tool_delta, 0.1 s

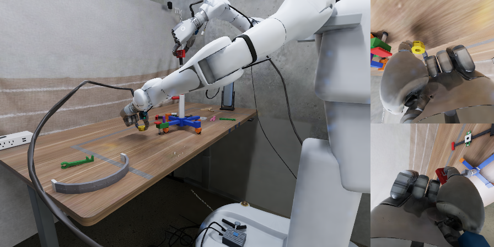R -35 -60 1093, -30 71 63, 89 -3 46, 10, tips -44 -152 230, -43 -168 230, -20 -142 134, 1 -143 131, 21 -149 123. L -210 285 945, 12 96 23, -90 1 43, 34, tips -67 144 219, -67 189 220, -32 149 122, -11 151 120, 9 157 112. Camera 329, 0 27 96, 100 0 0

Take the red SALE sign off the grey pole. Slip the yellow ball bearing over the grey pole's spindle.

R504499494501501500490 L497505488498499500466i500500500
